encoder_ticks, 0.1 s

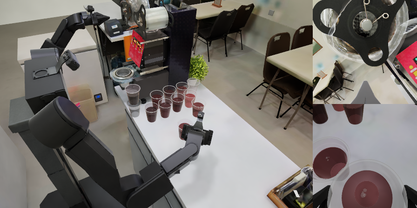R joints -29 28 9 -80 -42 38 59, 539 -235 137, 57 52 -64, 68 -73 1, 87. L joints -8 -64 51 107 49 -35 -33, 378 491 488, 99 -16 0, -13 -79 -61, 0. Camera 69 -706 882, 35 66 -66, 89 -46 0
1722,2365,2152,1141,1572,2485,2722,87,1952,1322,2633,3260,2605,1652,1668,0

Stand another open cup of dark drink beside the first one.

1741,2372,2154,1158,1592,2489,2705,85,1952,1322,2633,3260,2605,1652,1668,0
